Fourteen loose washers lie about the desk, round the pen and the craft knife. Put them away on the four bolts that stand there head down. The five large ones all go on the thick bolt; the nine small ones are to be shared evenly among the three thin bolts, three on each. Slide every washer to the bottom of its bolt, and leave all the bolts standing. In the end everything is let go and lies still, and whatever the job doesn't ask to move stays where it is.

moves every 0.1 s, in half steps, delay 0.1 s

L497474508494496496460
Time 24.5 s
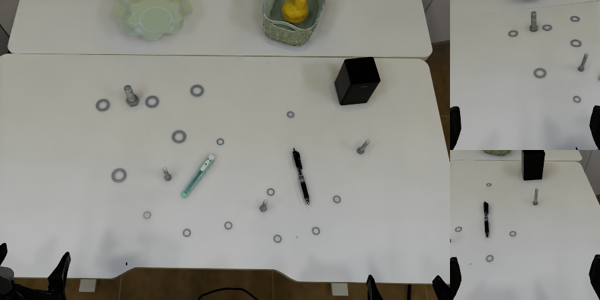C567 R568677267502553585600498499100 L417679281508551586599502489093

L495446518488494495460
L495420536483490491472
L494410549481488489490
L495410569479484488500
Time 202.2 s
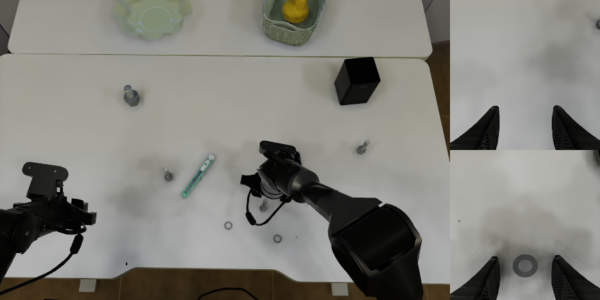C567 R523737325503599511598499479039 L423700306507590543599498489039

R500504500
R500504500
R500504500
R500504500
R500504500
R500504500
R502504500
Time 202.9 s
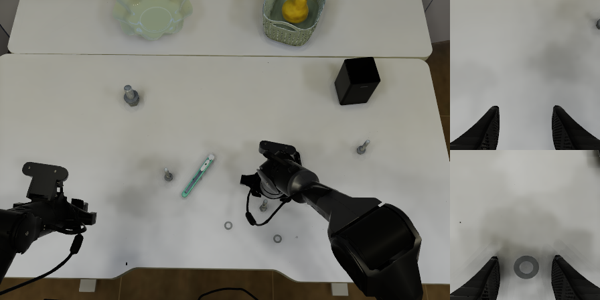C567 R523737325503599511598499479039 L423700306507590543599498489039

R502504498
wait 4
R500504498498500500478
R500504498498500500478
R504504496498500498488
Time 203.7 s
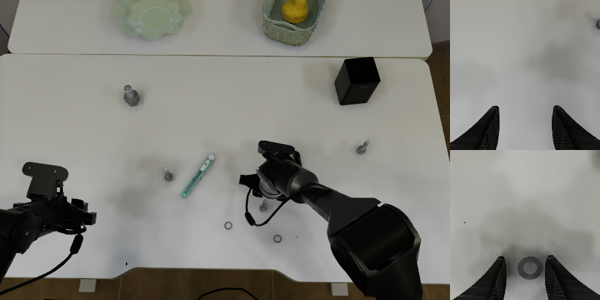C567 R522737325502599513598501480019 L423700306507590543599498489039

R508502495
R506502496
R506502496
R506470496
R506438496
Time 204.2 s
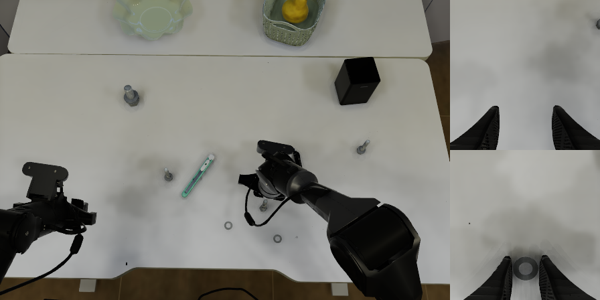C567 R523737324504599510598499480019 L423700306507590543599498489039

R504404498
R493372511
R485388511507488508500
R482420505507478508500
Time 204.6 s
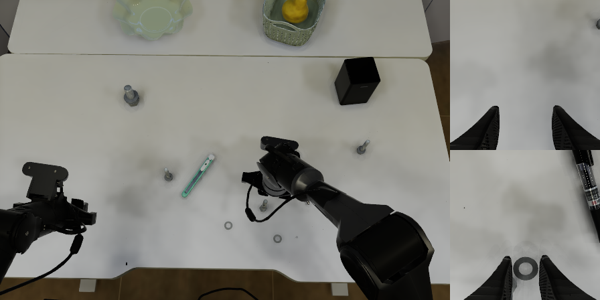C567 R524724323505600508598496482019 L423700306507590543599498489039

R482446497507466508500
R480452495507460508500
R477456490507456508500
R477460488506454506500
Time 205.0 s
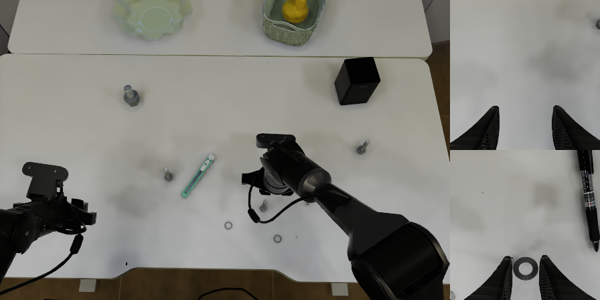C567 R523720321503600508600497502019 L423700306507590543599498489039

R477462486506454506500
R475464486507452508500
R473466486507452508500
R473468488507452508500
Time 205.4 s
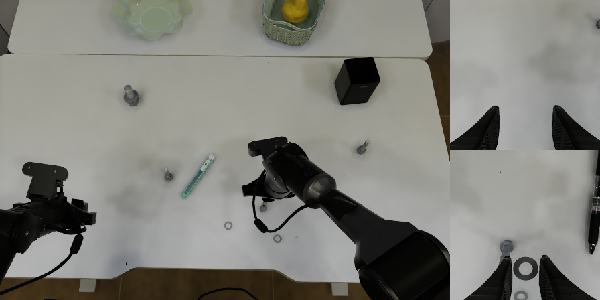C567 R522718316501600506596498528019 L423700306507590543599498489039

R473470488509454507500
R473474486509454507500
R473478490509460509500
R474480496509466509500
